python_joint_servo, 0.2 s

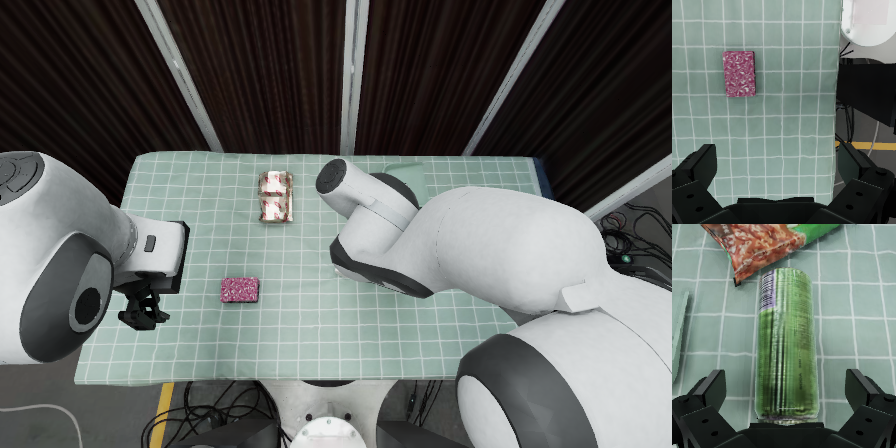R joints 4 22 14 -123 -46 125 93, 521 -177 84, 3 -52 -85, -100 -6 1, 85. L joints 1 -40 1 -153 -1 112 45, 327 255 304, -2 -2 -100, -100 -3 2, 85. Camera 183 -11 888, 41 -1 -91, 2 -100 2
right.servo_j([0.073, 0.391, 0.251, -2.149, -0.798, 2.188, 1.627])
right.gripper.move(0.085)
left.servo_j([0.016, -0.700, 0.010, -2.675, -0.013, 1.951, 0.783])
left.gripper.move(0.085)

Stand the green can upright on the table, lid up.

right.servo_j([0.059, 0.438, 0.219, -2.169, -0.846, 2.277, 1.651])
